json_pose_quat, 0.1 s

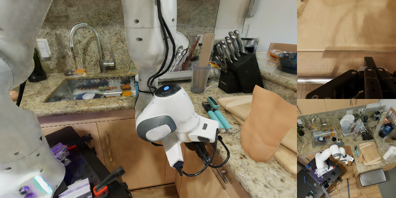R 457 -310 55, 39 -29 -88, 59 80 -1, 0. Camera 39 -431 515, 62 63 -46, 71 -70 -1
{"arm": {"position": [0.457, -0.310, 0.055], "rotation": [0.236, 0.302, 0.920, -0.081], "gripper": 0.000}}

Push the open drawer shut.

{"arm": {"position": [0.466, -0.314, 0.051], "rotation": [0.240, 0.295, 0.921, -0.082]}}
